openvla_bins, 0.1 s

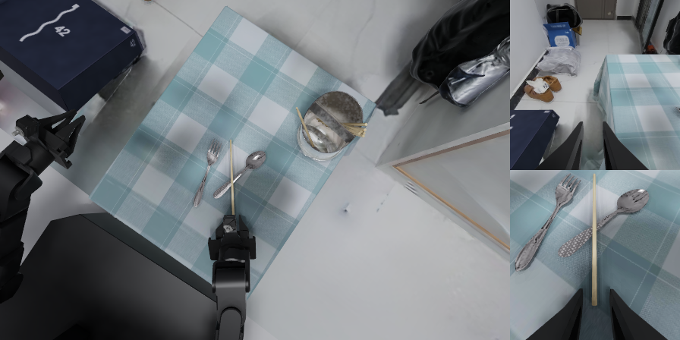R -51 118 897, -2 -64 76, 100 -3 0, 26. L -364 -106 774, 51 -74 43, 84 55 -5, 19. Camera 936, 0 -9 -100

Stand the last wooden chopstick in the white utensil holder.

128 126 130 128 128 128 66 128 128 128 128 128 128 50
